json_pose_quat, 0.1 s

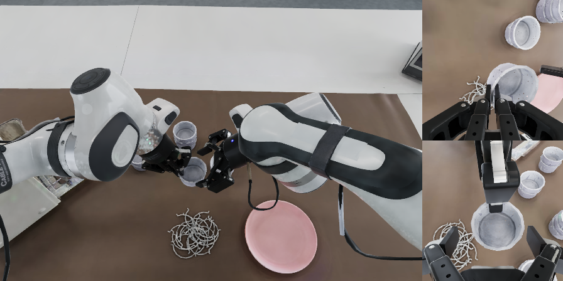R 477 37 185, 1 71 -71, 100 -2 -1, 88. L 481 88 166, 2 -33 -94, 7 -94 33, 8. Camera 151 16 792, 56 -2 -83, 0 -100 2
{"right": {"position": [0.477, 0.037, 0.185], "rotation": [0.272, -0.661, -0.645, -0.269], "gripper": 0.088}, "left": {"position": [0.481, 0.088, 0.166], "rotation": [0.168, 0.985, 0.036, 0.006], "gripper": 0.008}}

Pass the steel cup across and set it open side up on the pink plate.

{"right": {"position": [0.484, 0.061, 0.164], "rotation": [0.268, -0.662, -0.643, -0.276]}, "left": {"rotation": [0.168, 0.985, 0.034, 0.006], "gripper": 0.000}}
